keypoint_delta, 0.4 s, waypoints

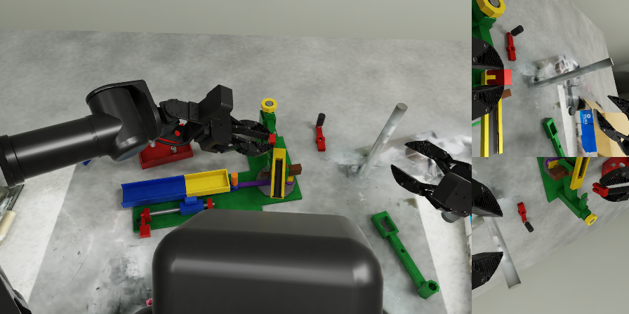R 346 623 447, -38 40 84, 45 -71 54, 45. L 67 667 526, 85 51 16, 5 23 -97, 20. Camera 833, 0 81 59, 100 0 0

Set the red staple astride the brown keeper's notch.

R500500500497503498502496503 L485534472501496508495514484
